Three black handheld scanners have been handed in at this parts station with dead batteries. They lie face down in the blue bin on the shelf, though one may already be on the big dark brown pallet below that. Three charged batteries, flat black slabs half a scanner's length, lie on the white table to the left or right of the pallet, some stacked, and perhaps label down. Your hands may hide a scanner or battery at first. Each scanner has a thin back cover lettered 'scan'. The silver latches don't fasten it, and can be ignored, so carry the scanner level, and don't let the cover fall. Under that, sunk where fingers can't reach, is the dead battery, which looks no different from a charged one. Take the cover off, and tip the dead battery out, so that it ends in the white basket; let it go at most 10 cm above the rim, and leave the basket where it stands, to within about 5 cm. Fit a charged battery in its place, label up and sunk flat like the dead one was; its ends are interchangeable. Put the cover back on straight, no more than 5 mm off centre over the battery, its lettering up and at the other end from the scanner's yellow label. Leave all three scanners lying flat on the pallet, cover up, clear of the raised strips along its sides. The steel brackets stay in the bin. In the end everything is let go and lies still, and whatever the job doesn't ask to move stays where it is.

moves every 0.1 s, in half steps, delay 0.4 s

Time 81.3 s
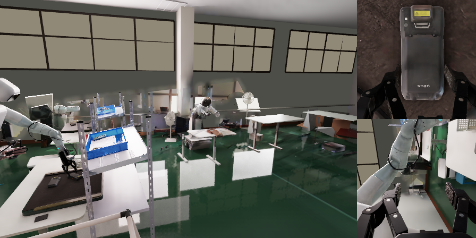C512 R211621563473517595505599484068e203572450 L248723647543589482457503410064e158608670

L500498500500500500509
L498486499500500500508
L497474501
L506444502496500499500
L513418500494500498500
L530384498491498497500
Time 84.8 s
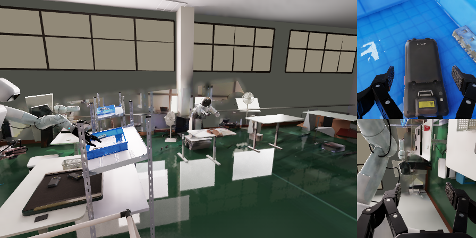C512 R211621563473517595505599484068e203572450 L325644632585552497491509401083e189596655

L511504500
L507498498500500500496
hold
L501498498500500500463
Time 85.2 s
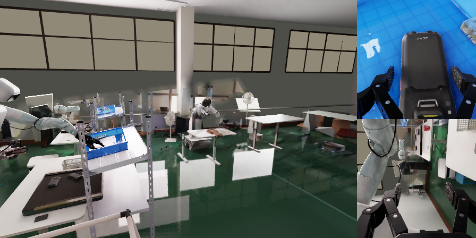C512 R211621563473517595505599484068e203572450 L331653631584554497491510401083e193596650

L500498500500500500464
L500498500500500500475
L500500500500500500476
L500500500500500500476
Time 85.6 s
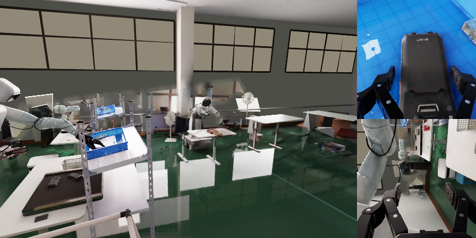C512 R211621563473517595505599484068e203572450 L332653631584554497491509401076e194595649

L500500500500500500476
L496488505
L491478507
L486464522499502502490
L482450532497504503490
L479436552497504503490
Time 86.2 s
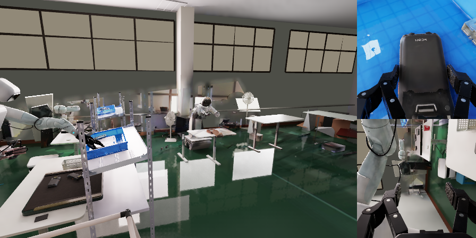C512 R211621563473517595505599484068e203572450 L332653631584554497491509401070e194595650

L476430560497504503490
L474428565495502502490
L473428565495502502490
L463430557497508503490
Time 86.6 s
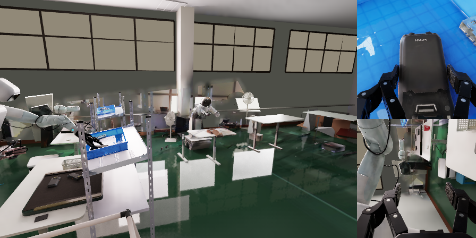C512 R211621563473517595505599484068e203572450 L328650633582557495489507401070e192591655

L455434550498512506490
L432450531501520504490
L415462506501528503490
L402482490501532503490
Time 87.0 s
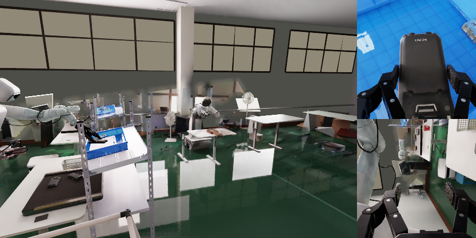C512 R211621563473517595505599484068e203572450 L320638643579560488482503402070e187581666

L398490487501532503490
R514514520499494478500 L396500482501532503490
R528526540500488460500 L396510477501530504490
R546534561499478442500 L401528475501528503490
